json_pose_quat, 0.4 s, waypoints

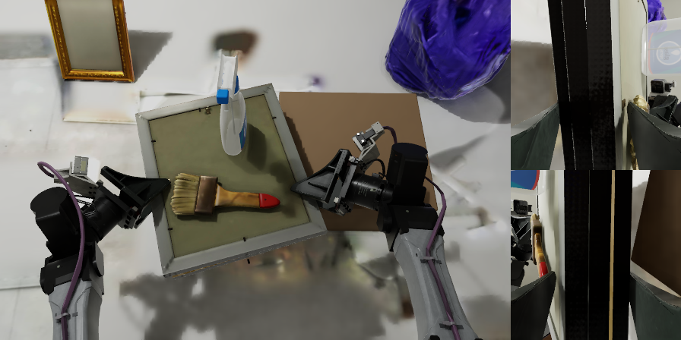R 319 -93 225, 46 83 -32, 9 -40 -91, 69. L 321 191 224, 81 -51 -28, 8 -38 92, 65. Camera 3 0 963, 44 0 -90, 0 -100 0
{"right": {"position": [0.319, -0.093, 0.225], "rotation": [0.540, -0.807, 0.090, -0.223], "gripper": 0.069}, "left": {"position": [0.321, 0.191, 0.224], "rotation": [0.477, 0.749, 0.287, 0.361], "gripper": 0.065}}

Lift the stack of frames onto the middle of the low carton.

{"right": {"position": [0.327, -0.136, 0.247], "rotation": [0.568, -0.784, 0.054, -0.244], "gripper": 0.056}, "left": {"position": [0.349, 0.124, 0.250], "rotation": [0.501, 0.748, 0.229, 0.369], "gripper": 0.055}}
